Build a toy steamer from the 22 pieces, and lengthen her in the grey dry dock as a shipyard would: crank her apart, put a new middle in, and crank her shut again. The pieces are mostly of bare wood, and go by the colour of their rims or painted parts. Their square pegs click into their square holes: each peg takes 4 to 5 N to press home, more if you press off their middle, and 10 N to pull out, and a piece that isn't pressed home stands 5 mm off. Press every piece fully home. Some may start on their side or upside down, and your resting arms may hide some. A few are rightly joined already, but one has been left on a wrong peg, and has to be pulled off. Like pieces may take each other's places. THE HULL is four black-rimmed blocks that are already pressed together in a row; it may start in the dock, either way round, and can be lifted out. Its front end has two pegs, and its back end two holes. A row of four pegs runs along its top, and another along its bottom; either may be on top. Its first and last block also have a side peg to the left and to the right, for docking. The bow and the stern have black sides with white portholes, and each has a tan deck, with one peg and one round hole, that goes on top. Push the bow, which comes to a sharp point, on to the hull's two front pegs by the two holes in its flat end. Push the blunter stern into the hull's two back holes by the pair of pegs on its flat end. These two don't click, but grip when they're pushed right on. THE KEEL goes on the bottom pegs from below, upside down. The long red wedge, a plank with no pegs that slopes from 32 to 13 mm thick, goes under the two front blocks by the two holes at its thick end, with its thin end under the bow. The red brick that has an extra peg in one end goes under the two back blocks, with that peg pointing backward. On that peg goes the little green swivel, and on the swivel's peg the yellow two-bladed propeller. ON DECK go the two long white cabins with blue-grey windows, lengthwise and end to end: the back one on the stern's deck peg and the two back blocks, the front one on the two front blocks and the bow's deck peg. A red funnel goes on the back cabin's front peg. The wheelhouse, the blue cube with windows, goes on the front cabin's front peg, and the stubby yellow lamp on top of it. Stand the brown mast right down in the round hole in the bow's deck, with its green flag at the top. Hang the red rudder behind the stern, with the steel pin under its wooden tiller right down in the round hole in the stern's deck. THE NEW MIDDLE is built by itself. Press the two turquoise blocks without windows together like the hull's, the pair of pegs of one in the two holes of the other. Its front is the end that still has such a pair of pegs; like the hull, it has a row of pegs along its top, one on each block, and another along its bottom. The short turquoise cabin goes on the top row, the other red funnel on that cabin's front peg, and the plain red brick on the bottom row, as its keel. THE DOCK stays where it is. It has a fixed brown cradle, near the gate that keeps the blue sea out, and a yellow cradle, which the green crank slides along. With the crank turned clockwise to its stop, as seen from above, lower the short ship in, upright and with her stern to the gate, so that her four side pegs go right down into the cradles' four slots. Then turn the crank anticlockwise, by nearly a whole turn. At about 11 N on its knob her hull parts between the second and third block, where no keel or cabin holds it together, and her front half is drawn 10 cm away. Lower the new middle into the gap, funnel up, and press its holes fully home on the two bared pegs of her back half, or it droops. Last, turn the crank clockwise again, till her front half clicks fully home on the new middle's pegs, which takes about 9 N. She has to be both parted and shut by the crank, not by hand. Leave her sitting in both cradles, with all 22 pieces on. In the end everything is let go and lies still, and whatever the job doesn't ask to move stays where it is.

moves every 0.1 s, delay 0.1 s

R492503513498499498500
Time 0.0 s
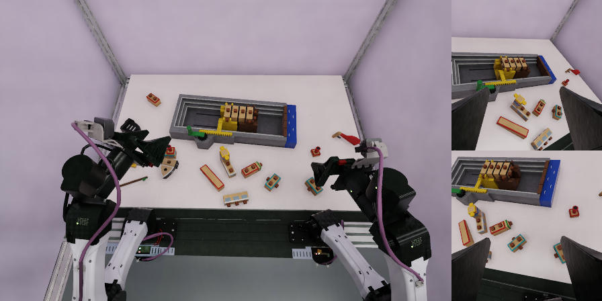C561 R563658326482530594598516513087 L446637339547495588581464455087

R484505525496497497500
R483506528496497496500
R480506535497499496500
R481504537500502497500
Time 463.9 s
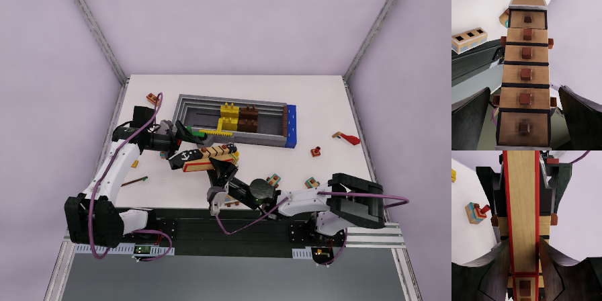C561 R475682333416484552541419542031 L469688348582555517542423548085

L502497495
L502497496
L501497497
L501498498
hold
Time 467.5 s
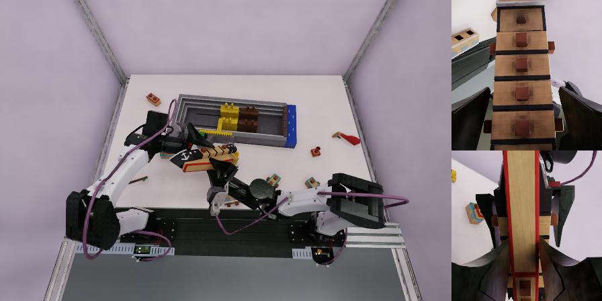C561 R475682333416484552541419542031 L479691347586549513540419544085

L506511512500496503500
L506512511500496503500
L506512510500496503500
L504511508500497503500
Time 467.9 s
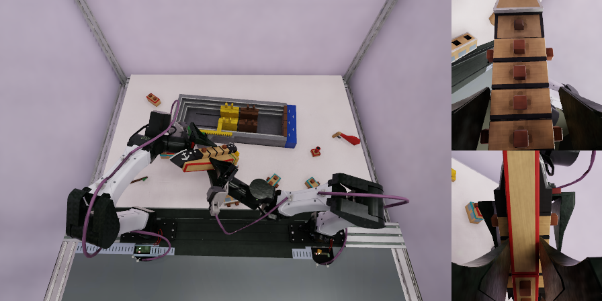C561 R475683333416484552541419542031 L481692348586549515539419543085

L502510507500497503500
L501509506499497503500
L499508507499497503500
L499508507499497503500
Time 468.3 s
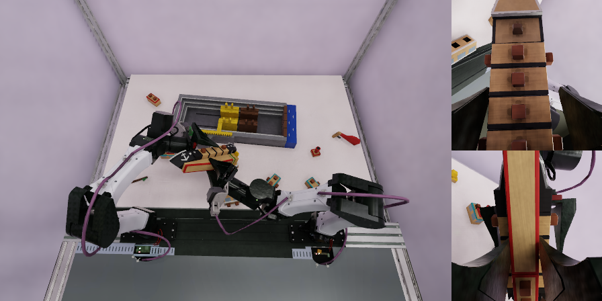C561 R474683332416484551541419542031 L482693348586549515539419543085

L499508507500497504500
L499508507500497503500
L499507506500497503500
L498507507500497503500
L498507506500497503500
L498507506500497503500
L498507506500497503500
L498507506500497503500
L498507506500497503500
L498507506500497503500
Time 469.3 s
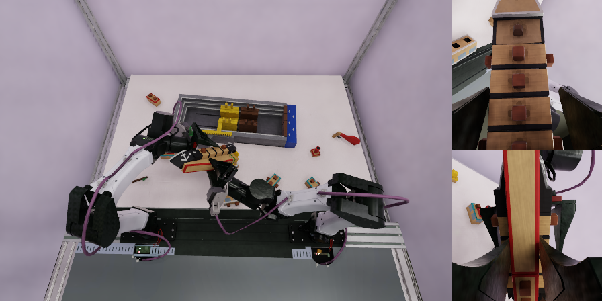C561 R474683332416484551541419542031 L482693349585550515539419543085

L499506505499498503500
L499504503
L499502502
hold
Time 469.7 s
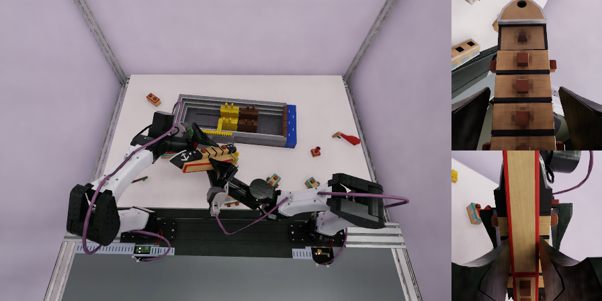C561 R474683332416484551541419542031 L481695350584551516540420544085

hold
hold
L500500501500499500460
L500500501500499500460
L500499501500499500460
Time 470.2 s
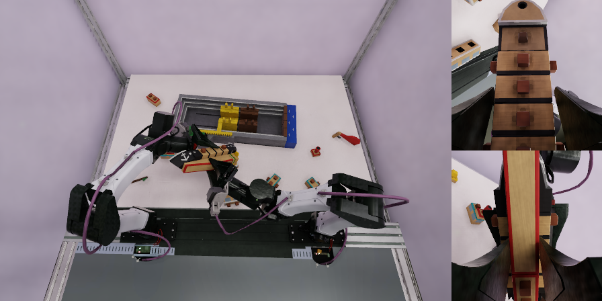C561 R474683332416484552541419542031 L481695350584552516540420545063

L500499500500500500460
L500499500500500500460
L500499500500500500460
hold
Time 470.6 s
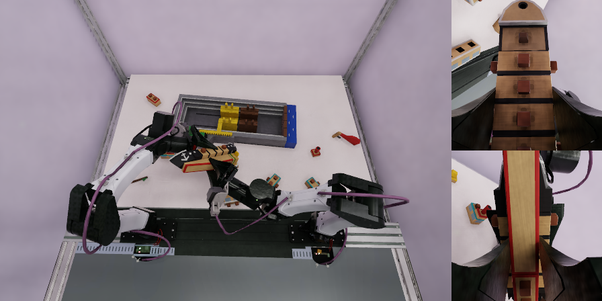C561 R474683332416484552541419542031 L481695350584552516540420545063

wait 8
R501500500500500500514
R501500500500500500507
R500500500500500500507
R500504500 L501498500
R500503500 L501497501
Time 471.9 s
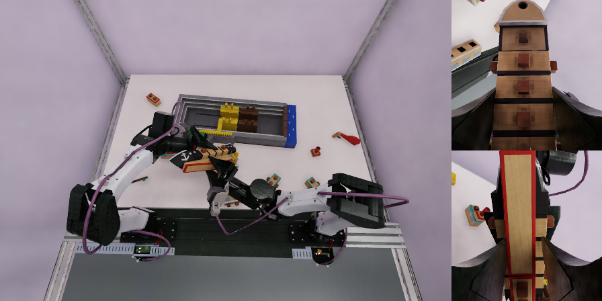C561 R474682332416483551542419542039 L481695350583553516541421546063

R500503500 L501498501
R500503500 L501498500
R502504499499500499514 L501498501
R505504497499500499514 L501498501
R512507493499500498511 L501497501
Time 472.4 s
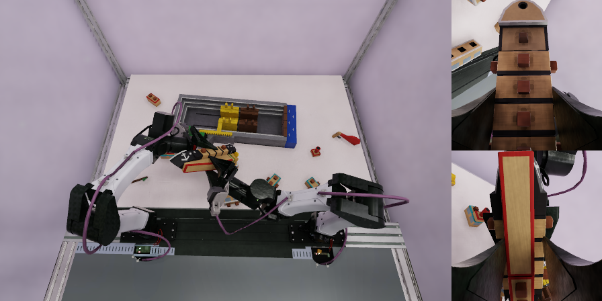C561 R475680332416480551544420541053 L481696350583553516541422547063

R518513490499500496500 L501495500502501498490
R519515490498500496500 L501495500503501498490
R522518492498501495500 L501495500503501498490
R521521495498502494500 L501496501504501499490
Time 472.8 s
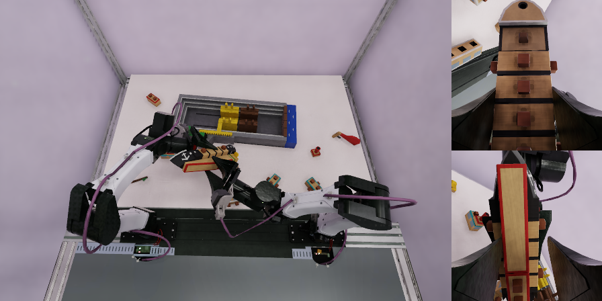C561 R477678329415478548544421542054 L481696350583553516540422548063

R520523496498502494500 L501496500504502499490
R520525497498503493500 L501496500504502499490
R516538498497503489500 L502494499503502497490
R510550498495502484500 L503492499503502496490
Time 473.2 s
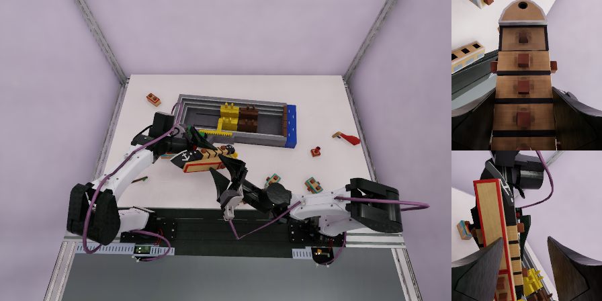C561 R482670327419469549553425539054 L480697350582555517542423547063

R509553497495501482500 L503491499503502496490
R509551497495501483500 L503492499503502496490
R508552497495501482500 L503492499503502496490
R505554498495501481500 L503491499503502496490
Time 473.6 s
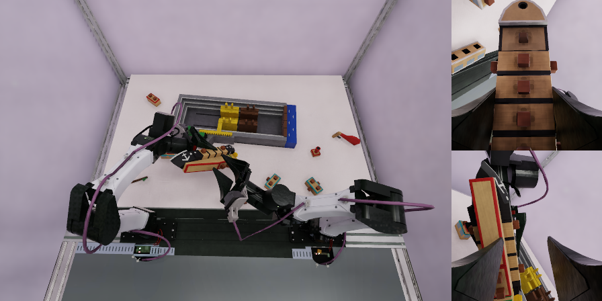C561 R484670326419468549554425539054 L480697350582555517542423547063

R502555499495501481500 L503491499503502496490
R502555500495501481500 L503491499503502496490
R502556500495501480500 L503491499503503496490
R501555500495501481500 L503491499503503496490
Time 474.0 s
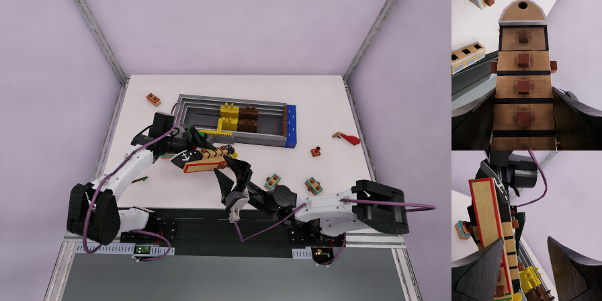C561 R485670326419468550554426539054 L480697350581555517542423547063

R501555500495501481500 L503491499503503496490
R501555500495501481500 L503491499502502496490
R501555500495501481500 L503491499502502496490
R501555500495500481500 L503491499502502496490
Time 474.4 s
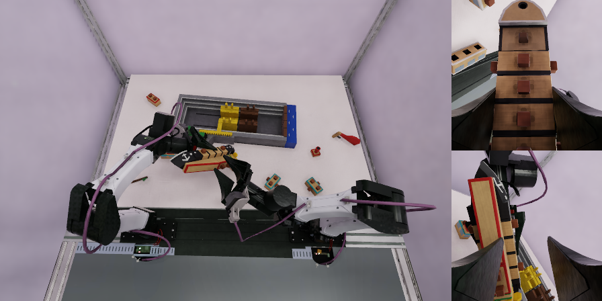C561 R485670326420468550554426539054 L480697350581555517543423547063

R501555500496500481500 L503491499502502496490
R501555500496500481500 L503491499502502496490
R501554500496500481500 L503491499502502496490
R501553500495500481500 L503491499502502496490
R501553500495500481500 L503492499502502496490
R501553500495500481500 L502493499501502497490
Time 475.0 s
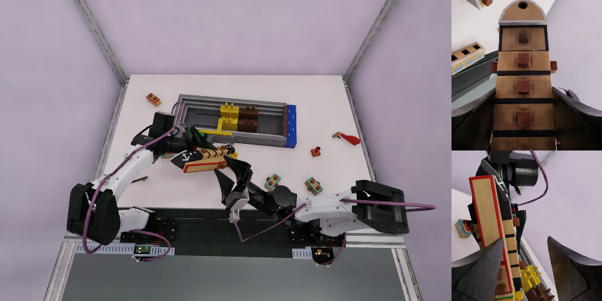C561 R485670326419468550554425539054 L481696350583554517542421545063

R500554500495500481500 L501495499
R500554500495500481500 L501497499
R499551500496500482500 L500497499
R499547500496500483500 L500497500
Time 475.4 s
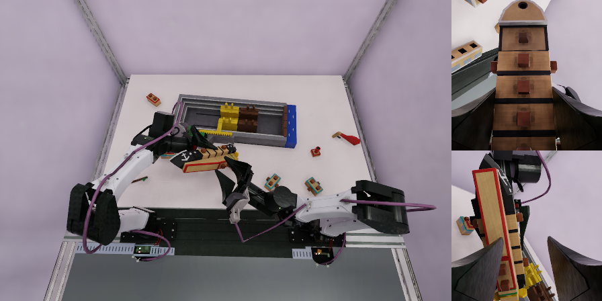C561 R485672326419469550553425539054 L481696350583553516541421545063

R499546500496500483500 L500498500
R499546500496500483500 L500498500
R498545500496500483500 L500498500
R498545500496500483500 L500498500
R498545500496500483500 L500498500
R498545500496500483500 L500498500
R498545500496500483500 L500498500
R498543500496500484500 L500498500
R498535500497500487500
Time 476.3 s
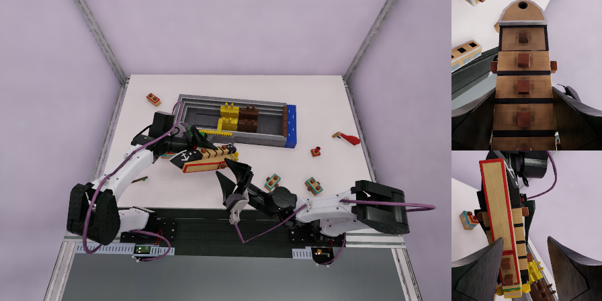C561 R486678326417475550548422540054 L481695350584552516541421545063

R498525500497500491500
R498517500498500493500
R499514500498500494500
R499514500498500494500
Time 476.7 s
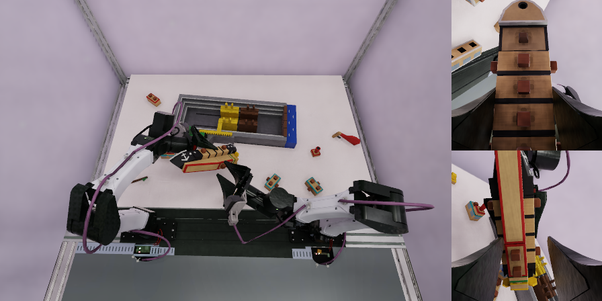C561 R486681326416479551545420541054 L481695350584552516541421545063

R499513500498500495500
R499511500498500495500
R499511500498500496500
R499511500498500496500
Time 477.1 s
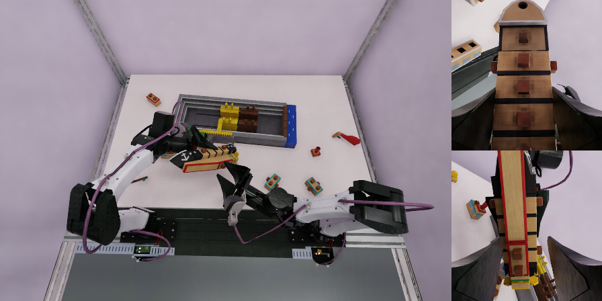C561 R485681326416480551544420541054 L481695350584552516541420545063

R499510500499500496500
R499510500499500496500
R499510500499500496500
R499510500498500496500
R499510500499500496500
R499510500499500496500
R499509500499500497500
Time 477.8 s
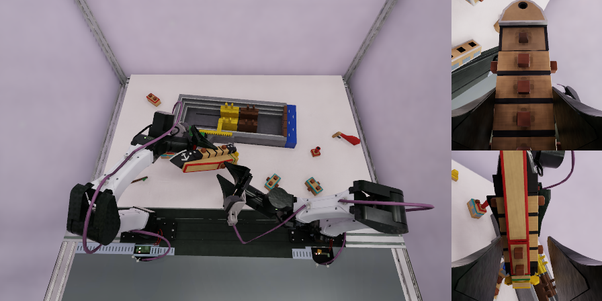C561 R485682326416480551544420541054 L481695350584552516541421545063

R499509500499500497500
R499509500499500497500 L501494502502501499490
R499508500499500497500 L502488503503502499490
R499507500499500497500 L503480505505503498490
R500507500499500497500 L504476506507504497490
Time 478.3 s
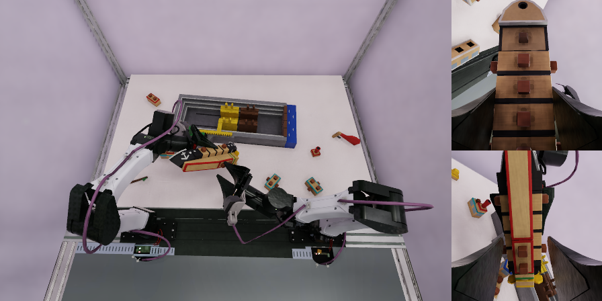C561 R485682326416481551543420541054 L482692351584551517540419542063

R500507500 L504474507507506497490
R500506500 L504475507507507497490
R500506500 L505468512509508497490
R500506500 L506463515511509496490
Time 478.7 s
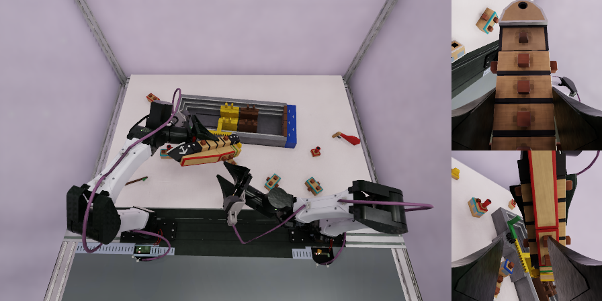C561 R485682326416482551543420541054 L484680353588545516539413531063

R500505500 L507457520514510496490
R500505500 L508452523517512495490
R500505500 L509457526519513495490
R500505500 L510464527520513496490
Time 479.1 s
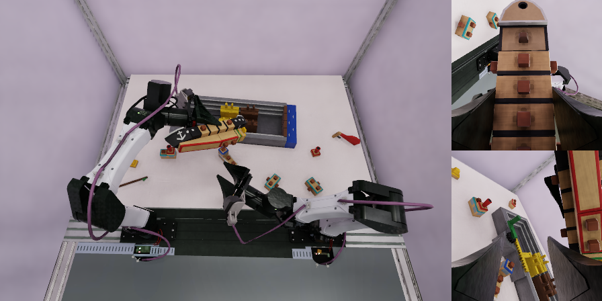C561 R485683326416482551542420541054 L488661360592536515535407509063

R500505500 L510478528520513498490
R500504500 L510488530521513499490
R500504500 L511498531522512500490
R500503500 L511506532522512501490
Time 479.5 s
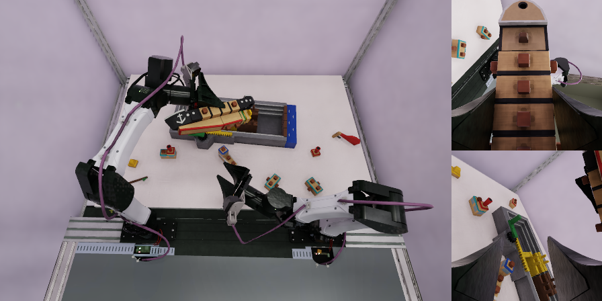C561 R485683326416482551542419542054 L492651369595529510531406483063

R500503500 L512511533523512501490
R500503500 L512512533524512501490
R500503500 L513514533525512501490
R500503500 L513516532525511501490
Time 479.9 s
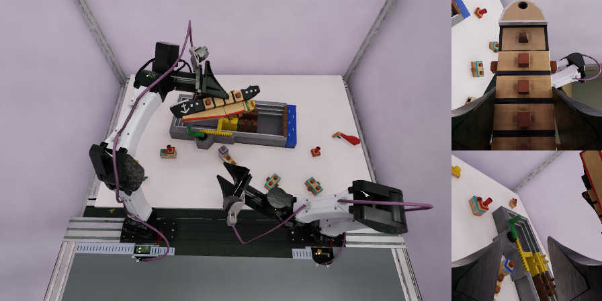C561 R485683326416483551542419542054 L495651379596527506527413458063

R500503500 L514517531525512500490
R500503500 L515519530525512500490
R500503500 L516520530525512499490
R500502500 L516522530525511499490
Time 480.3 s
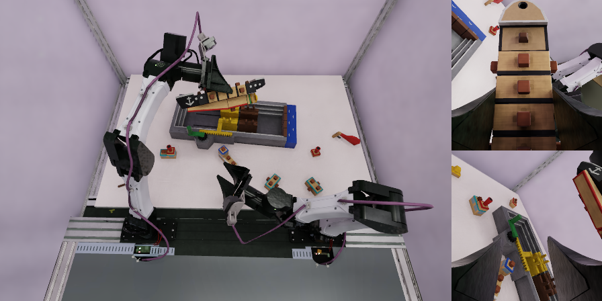C561 R485683326416483551542419542054 L500652389597524502519427434063

R500502500 L516525529525511499490
L516526529526511499490
L516534529526511500490
L516541528526511500490
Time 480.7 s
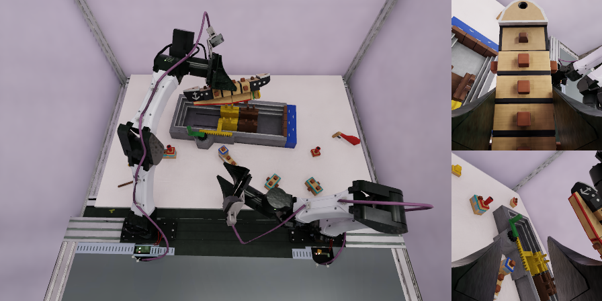C561 R485684326415483551541419542054 L504656397598521497510447416063

L512536519518508501490
L511541516516507502490
L510542515516507503490
L511542516518507502490
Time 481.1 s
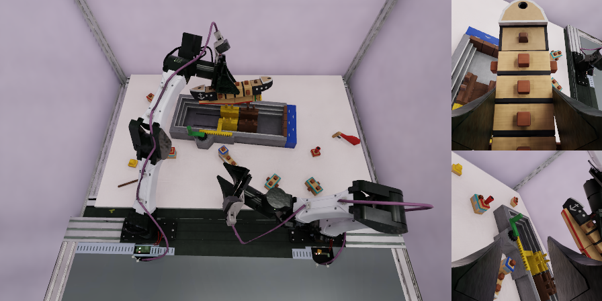C561 R485684326415484551541419542054 L507666402597523494503462408063

L511549516518507503490
L510556515516507504490
L510555514515506504490
L509561515514505505490
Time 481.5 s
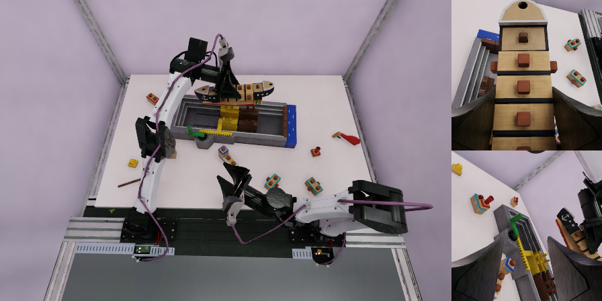C561 R485684326415484551540419542054 L510676406597524491496478402063

L508561514513505506490
L506551513511503505490
L506548512510502506490
L504542511509501506490
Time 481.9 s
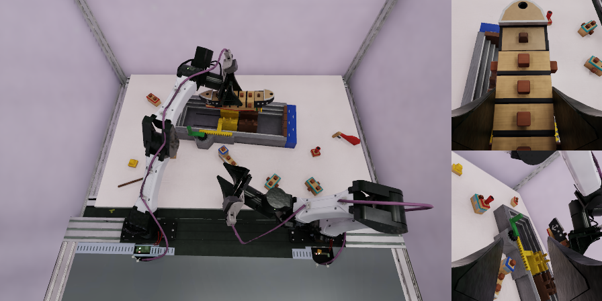C561 R485684326415484551541419542054 L512687408596527488491487401063

L504539510509501505490
L503539509507501505490
L503540509505500506490
L502538508504500506490
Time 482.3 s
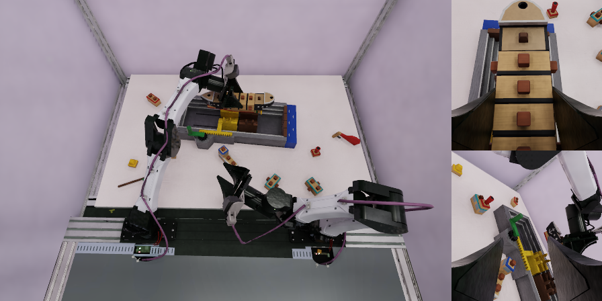C561 R485684326415484551541419542054 L513691409595528487488495401063

L502536508504500506490
L502532507504500505490
L502528506504499505490
L501523505503499505490
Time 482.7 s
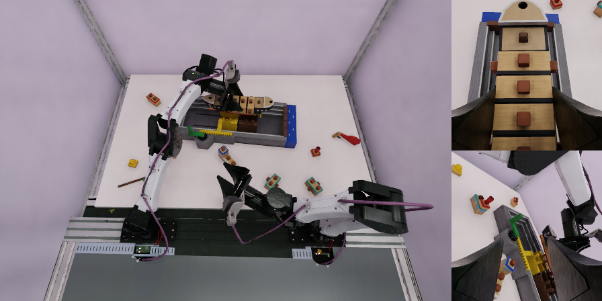C561 R485684326415484551541419542054 L514697410594530487487497401063

L501521504503499504490
L501522503502499505490
L501522503502499505490
L500522503501499505490
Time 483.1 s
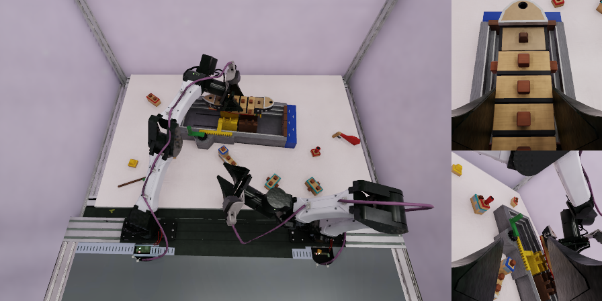C561 R485684326415484551541419542054 L514697410594530487486499401063

L500521503501499505490
L500521503500498505490
L500520503500498505490
L500518503500498504490
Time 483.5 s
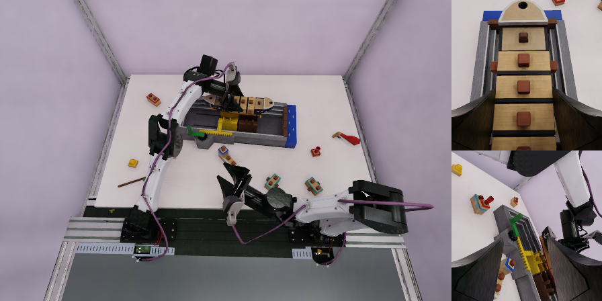C561 R485684326415484551541419542054 L514698410594531487486500401063

L500518502500498504490
L500518502500498504490
L500518502499498504490
L500516502500498504490
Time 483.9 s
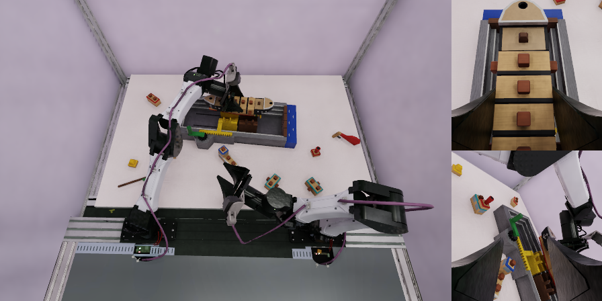C561 R485684326415484551541419542054 L514699410594531487486499401063

L500515502500498504490
L500514502500498504490
L500515502500498504490
L500515502500498504490
L500515502500498504490
L500515502500498504490
L500515502500498504490
L500513501500499504490
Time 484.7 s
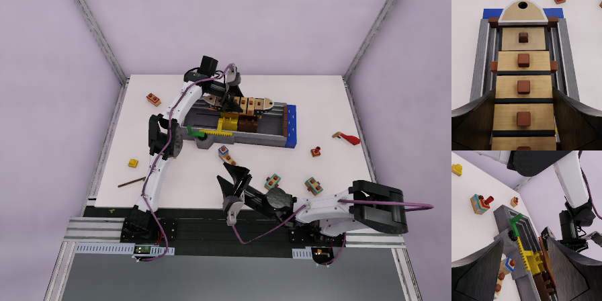C561 R485684326415484551541419542054 L514701410594532487487500401063

L499510501500499503490
L500505501
L499505501
L499504500
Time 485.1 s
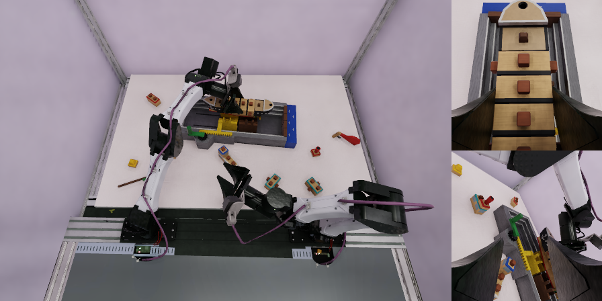C561 R485684326415484551541419542054 L514702411594533488488499401063

L499504500
L499504500
L499504500
L499504500
L499504500
L499504500
L499504500
L499504500
L499507499501500500490
L500511499502500499490
L500509499
L500494500504500498490
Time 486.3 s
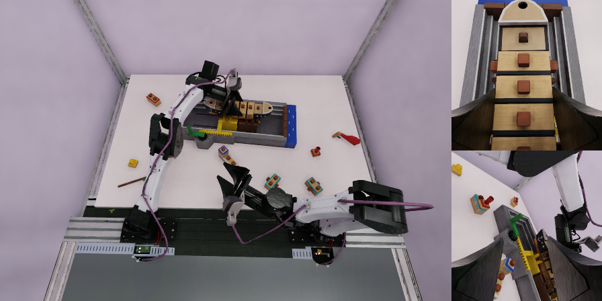C561 R485684326415484551541419542054 L514710410593534487488497401063

L500479501505500497490
L499477501505500497490
L499477500505500497490
L499476499504500498490
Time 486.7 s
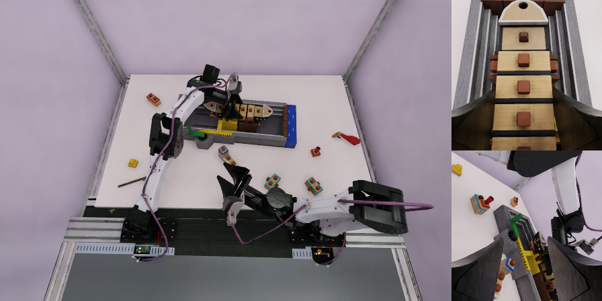C561 R485684326415484551541419542054 L514711410593534487487498401063

L499475499504500498490
L499474499504500498490
L498474500504500498490
L498474499504500498490
L498474499504500498490
L499474499504500498490
L498474499504500498490
L498474499504500498490
L498474499504500498490
L498474499504500498490
L498474499504500498490
L499475499503500498490
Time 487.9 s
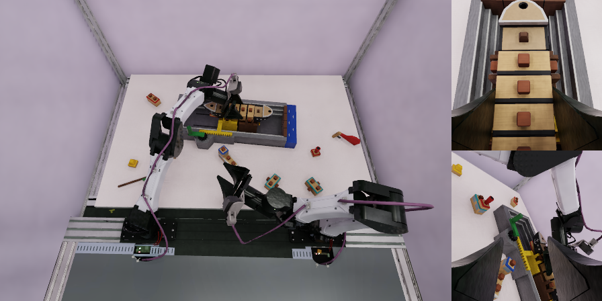C561 R485684326415484551541419542054 L514710410593534488487499401063

L499479499503500498490
L500487499
L500495500
hold
